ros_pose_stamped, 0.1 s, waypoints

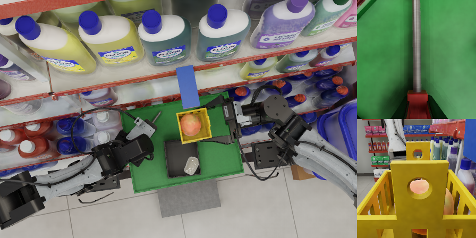R 95 -48 246, -6 100 0, 100 6 -1, 74. L 98 129 -6, 33 -31 -89, -69 -72 -1, 16. Camera -4 23 1370, 11 -1 -99, -13 -99 0
right_pose: {position: {x: 0.0946, y: -0.0481, z: 0.2463}, orientation: {x: -0.486, y: -0.513, z: -0.483, w: 0.517}}
right_gripper: {position: 0.0738}
left_pose: {position: {x: 0.0980, y: 0.1289, z: -0.0056}, orientation: {x: 0.902, y: -0.364, z: 0.215, w: 0.083}}
left_gripper: {position: 0.0155}

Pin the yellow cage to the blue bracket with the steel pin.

right_pose: {position: {x: 0.0951, y: -0.0473, z: 0.2457}, orientation: {x: -0.486, y: -0.512, z: -0.483, w: 0.518}}
right_gripper: {position: 0.0329}
left_pose: {position: {x: 0.1000, y: 0.1296, z: 0.0283}, orientation: {x: 0.902, y: -0.364, z: 0.218, w: 0.084}}
left_gripper: {position: 0.0000}
